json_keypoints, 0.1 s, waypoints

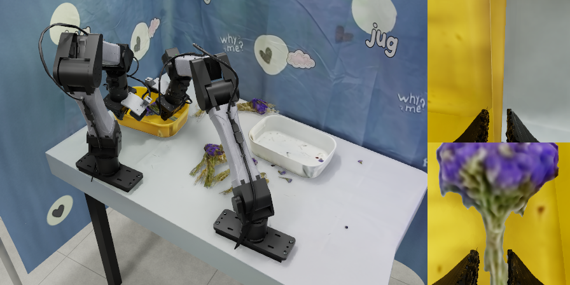R 298 237 19, 2 39 -92, 100 -7 -1, 23. L 193 336 50, 13 17 -98, -99 -6 -14, 16. Camera -685 -513 927, 66 38 -64, 50 -87 0
{"right": {"points": [296.2, 189.9, 129.0, 276.8, 238.8, 19.0, 319.7, 235.8, 18.5]}, "left": {"points": [177.5, 315.5, 167.0, 175.5, 335.3, 47.3, 210.8, 337.6, 52.5]}}

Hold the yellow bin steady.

{"right": {"points": [296.0, 189.9, 144.0, 270.5, 239.2, 34.0, 325.9, 235.3, 33.5]}, "left": {"points": [175.7, 315.1, 166.3, 168.3, 334.3, 45.4, 217.6, 337.5, 53.3]}}
